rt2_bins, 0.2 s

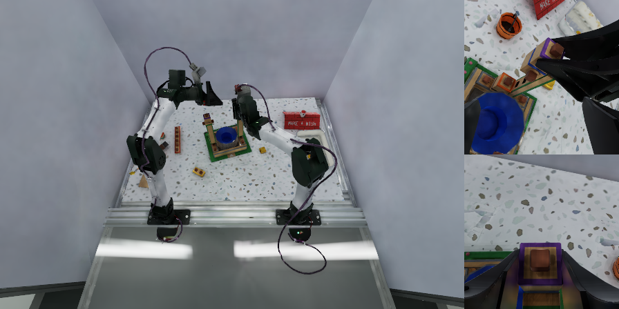R 469 -36 241, 93 27 -27, 28 -96 -1, 31. L 463 70 295, 40 -84 -36, -64 -54 54, 85. Camera -208 -47 932, 51 5 -86, 1 -100 -5

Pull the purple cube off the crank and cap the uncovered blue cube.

0 127 128 122 125 130 127 255 128 128 128 128 128 128 1
